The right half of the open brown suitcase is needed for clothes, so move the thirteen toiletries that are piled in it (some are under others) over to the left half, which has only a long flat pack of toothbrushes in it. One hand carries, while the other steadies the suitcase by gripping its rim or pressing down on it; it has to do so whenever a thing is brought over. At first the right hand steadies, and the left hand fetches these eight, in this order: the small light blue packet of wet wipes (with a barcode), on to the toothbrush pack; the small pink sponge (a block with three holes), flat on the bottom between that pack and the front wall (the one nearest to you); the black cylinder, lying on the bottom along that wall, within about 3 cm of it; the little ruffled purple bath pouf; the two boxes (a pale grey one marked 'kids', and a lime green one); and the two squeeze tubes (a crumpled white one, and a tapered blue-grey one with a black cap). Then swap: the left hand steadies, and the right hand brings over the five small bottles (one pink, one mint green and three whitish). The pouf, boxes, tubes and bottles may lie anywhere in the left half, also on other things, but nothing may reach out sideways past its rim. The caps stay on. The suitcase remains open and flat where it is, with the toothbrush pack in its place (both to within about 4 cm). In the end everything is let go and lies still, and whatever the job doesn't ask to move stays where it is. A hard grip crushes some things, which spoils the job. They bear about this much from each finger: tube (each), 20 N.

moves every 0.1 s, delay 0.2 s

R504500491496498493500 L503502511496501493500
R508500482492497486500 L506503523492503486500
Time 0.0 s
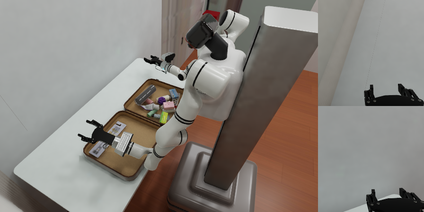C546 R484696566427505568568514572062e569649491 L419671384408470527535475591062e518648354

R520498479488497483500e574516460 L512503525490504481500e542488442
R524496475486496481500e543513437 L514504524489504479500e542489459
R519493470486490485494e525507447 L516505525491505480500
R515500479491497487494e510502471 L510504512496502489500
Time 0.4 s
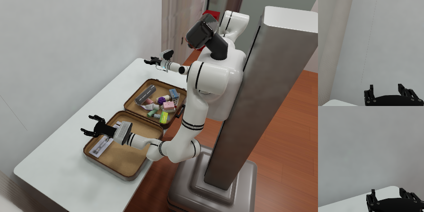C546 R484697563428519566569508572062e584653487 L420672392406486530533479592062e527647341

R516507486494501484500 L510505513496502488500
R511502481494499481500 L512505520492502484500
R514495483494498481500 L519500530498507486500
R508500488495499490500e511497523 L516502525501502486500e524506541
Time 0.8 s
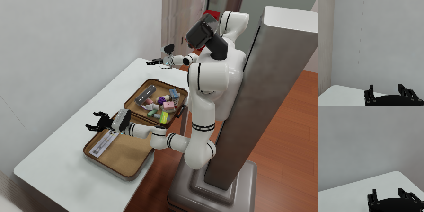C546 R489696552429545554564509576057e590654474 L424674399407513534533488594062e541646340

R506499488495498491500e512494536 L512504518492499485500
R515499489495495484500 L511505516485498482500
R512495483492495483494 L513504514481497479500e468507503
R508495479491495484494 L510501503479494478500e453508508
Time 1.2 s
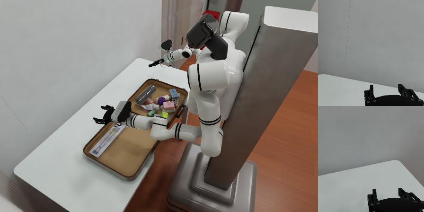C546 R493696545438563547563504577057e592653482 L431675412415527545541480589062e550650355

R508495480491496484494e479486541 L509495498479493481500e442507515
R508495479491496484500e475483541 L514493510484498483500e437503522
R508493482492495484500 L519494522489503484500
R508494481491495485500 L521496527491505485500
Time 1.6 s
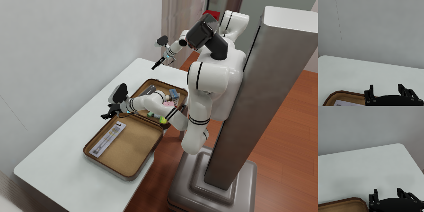C546 R498696536453582533559501580051e585649496 L438679416427560533534490593062e536651359

R508495479490495485495 L526498531494505488500
R508495479490495484495 L529499531495504491500e468489520
R508494479491495484495 L529501526495503492500e473489519
R508494479491495484500 L527500522494503492500
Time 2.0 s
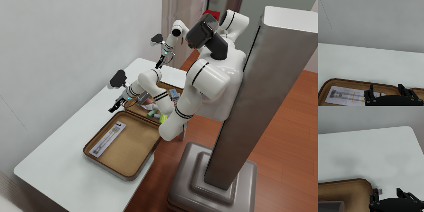C546 R503695527472594518554500584047e572643506 L447678426442577528536493593062e518649370

R508495479491496484500 L529501522495503492500
R508494479491496485500 L532501524496503492500e482487521
R503495488494497492500e484483508 L532501521495503492500e482485520
R499497497e497490508 L530500518495503493500
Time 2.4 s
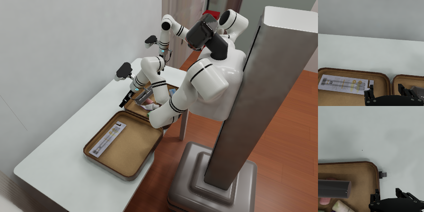C546 R507694519493600505550499587044e560636509 L457679433451584524538495593062e510646378

R500499503 L531501517495503493500
L534502518495503493500
L534501517495503493500
L534501516496503493500
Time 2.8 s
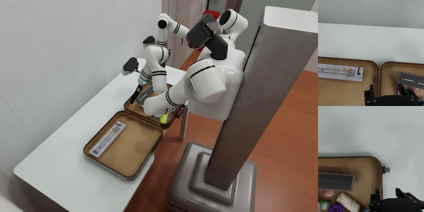C546 R508693516500600500547501588044e556631511 L472680441464591519539497592062e505639387

Re502494507 L535501515496503493495
Re502493508 L535501514496503493495
R500499502 L535501513495503493500
L535501512495503494500
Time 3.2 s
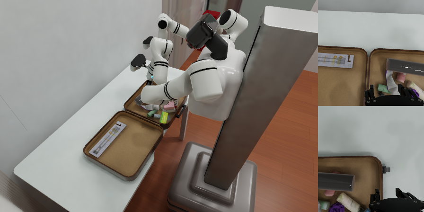C546 R508694515500600499547501588044e557631512 L484681447473595515541498591061e502634394

L535501512496503494500
L535501512497503494500
L535501511497502494500
Re501493507 L536501510496502494500
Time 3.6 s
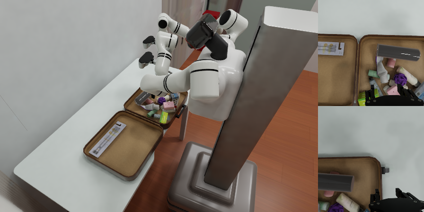C546 R508693516499600500547500588044e557630513 L501682452484598508543499590058e501627402

Re502492508 L533501509496502494500
R500498503 L528500508497503495500
R500500501 L522501505498502496500
L512500503
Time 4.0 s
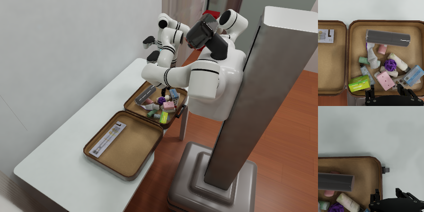C546 R508693516499600500547501588044e558629514 L514683456493600503545500589058e502621408

L510500502
L512501503499500498500e495486505
L512501503e494484505
Re501494506 L506498503500500499500
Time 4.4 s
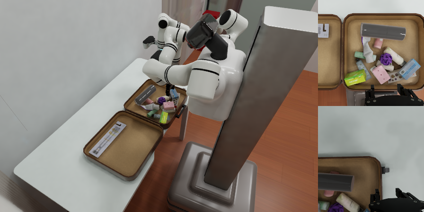C546 R508693516499600500547500588044e558629515 L519683457496600502545500589058e503619411

Re501493506 L506499502499501499500
R499498501 L507500502
L509501502499501498500e496487504
L509501502e493484504
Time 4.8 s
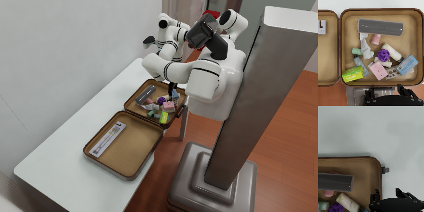C546 R508693516499600500548501588044e559627516 L523683457498600501546500589058e501614413

L502498503
L500499502
hold
hold
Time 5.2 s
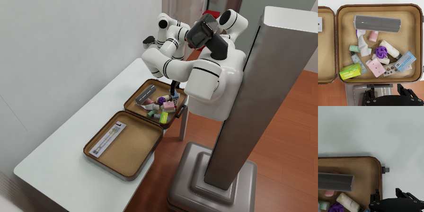C546 R508693516500600500547501588044e558627516 L526683458500600500547500588058e501611414

hold
R500512500500500500492 L500503505502506501500
R499524499500500499492 L501507510505513502500
R501531497500501499491 L502508512506516503500
R500531496500500500495 L503508512506516503500e493489500
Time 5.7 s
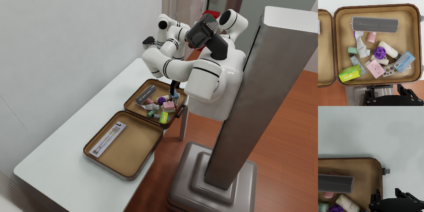C546 R507696516499600500547500588039e559628516 L526684459499600502552499585058e500610414

R502531497 L504508513506516503500e492485500
R502530498 L501505515507515502500
R501527498 L501507514507515503500
R501524498 L501508512506515503500
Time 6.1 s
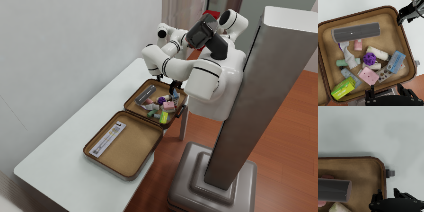C546 R507708516499600501547500588033e560632513 L527688464496599511571495570058e499608414

R501513498500500499468 L503508512506516502500e495490500
R502505499500500499468 L503508513506516502500e494488500
R501501499500500500480 L500501510504509502500
L500502508503507502500
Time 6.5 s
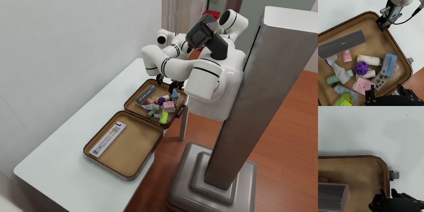C546 R507715516500600500548500588021e560634511 L528692468496598519584493554058e497607413

R501501499500500500495 L502504508504510502500
R501501499500500500495 L503505507504510501500e497493500
L502503504502505500500e497489501
L500500506502505501500
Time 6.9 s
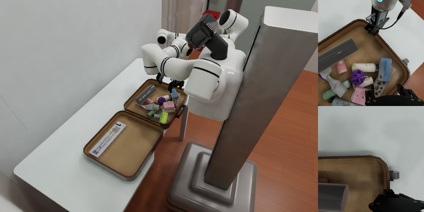C546 R507715516500600501548500588006e560634511 L528694472496597526592493539058e496606412

L500502506503507502500
L500504506503507502500
L501504506503508501500
L501502504502505500500e499493501
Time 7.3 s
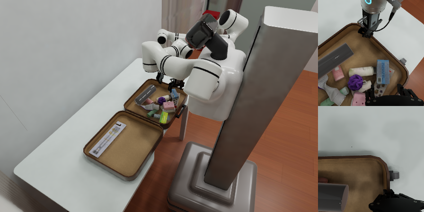C546 R507715516500600501548500588006e561634511 L528694474497596529595494531058e496604413

Le500492502
L500498502
hold
hold
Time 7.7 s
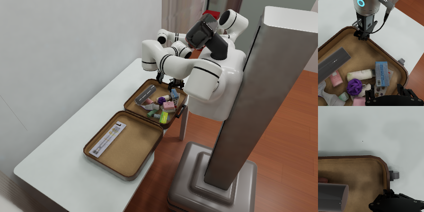C546 R507715516500600501548500588006e561634511 L528696476498595531597494525058e495603412

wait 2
L500511504502500500500
L499521509504500499500
L499526509504500498500
L499525510503500498500
L500524509e510509504
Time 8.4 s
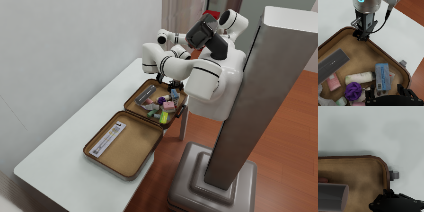C546 R507715516500600501548500588006e561634511 L528701478499594535597492524058e496605412

L502523509e513507507
L503516507
L503511504
L501505501500500500468
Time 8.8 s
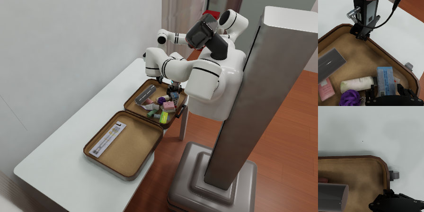C546 R507715516500600501548500588006e561634511 L527710482500593537597491524058e498610413

L500502500500500500468
L500501500500500500479
L500501500500500500488
L500501500500500500488
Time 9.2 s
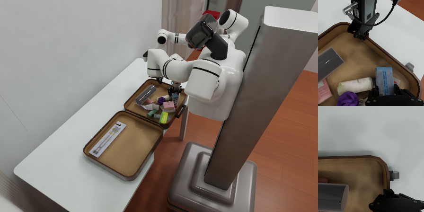C546 R507715516500600501548500588006e561634511 L528712483500593537597491524039e500611413

L500501500500500500488
L500492500
L500483500
L499470501
L497464501
L496477501
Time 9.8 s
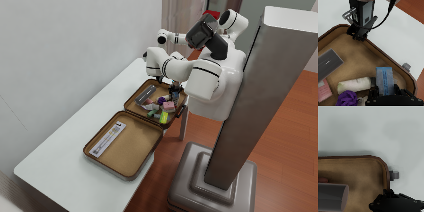C546 R507715516500600501548500588006e561634511 L529707482501593537597490524039e499609413

L495492501e499489502
L498499499e500494502
L500498502
hold
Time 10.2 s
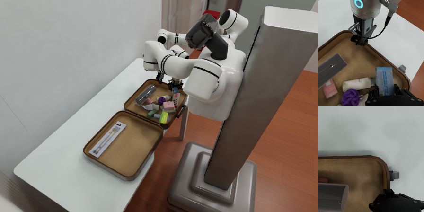C546 R507715516500600501548500588006e561634511 L528700482500593536597491524039e497603414

hold
L489493493500495501490
L479486484499490501490
L471488480499491502490
L469492480500493501490
